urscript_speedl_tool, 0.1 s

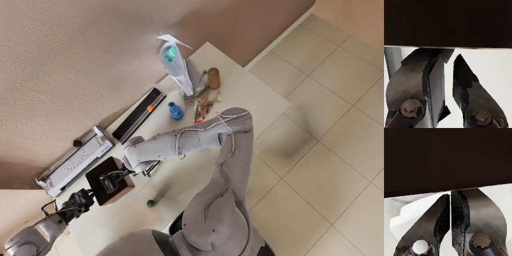R -390 762 92, -56 83 -9, -53 -26 81, 0. L -536 755 -5, 21 74 63, 49 48 -73, 0. Camera 903, -14 94 32, 99 15 0

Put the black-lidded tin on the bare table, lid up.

speedl(in_tool([0.157, -0.067, 0.115, 0.02, -0.04, 0.01]), a=5) # right
rq_move(255) # right
speedl(in_tool([-0.159, 0.065, -0.108, 0.00, 0.00, 0.00]), a=5) # left
rq_move(255) # left
